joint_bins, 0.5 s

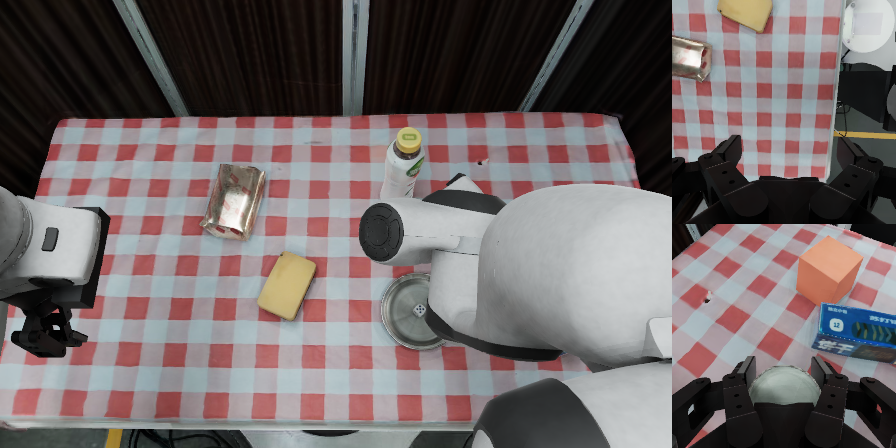R joints 16 14 -10 -141 -80 146 91, 501 -280 90, 32 -55 -77, -85 -52 2, 51. L joints 0 -42 0 -155 0 112 44, 323 248 312, -1 0 -100, -100 -1 1, 85. Camera 172 -54 886, 39 1 -92, 0 -100 -1

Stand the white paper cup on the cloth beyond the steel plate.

128 136 128 131 122 130 136 152 128 128 128 128 128 128 128 255
